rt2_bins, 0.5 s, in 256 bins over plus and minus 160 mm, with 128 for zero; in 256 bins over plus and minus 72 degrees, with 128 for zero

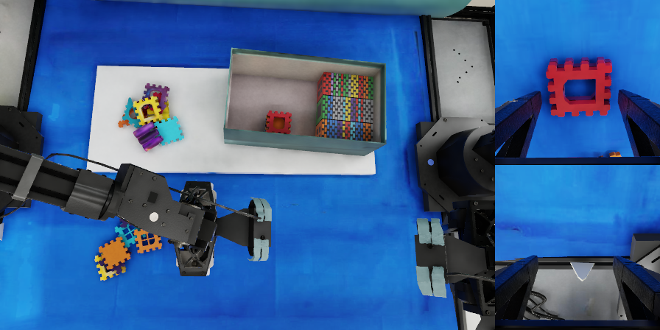R -162 -345 125, 0 -2 -100, 100 -1 0, 58. L -129 62 21, -3 -2 -100, -100 1 3, 58. Camera -130 10 655, 20 -5 -98, 1 -100 6

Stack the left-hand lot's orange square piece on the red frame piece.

0 128 128 128 128 128 128 15 114 181 165 129 126 151 15
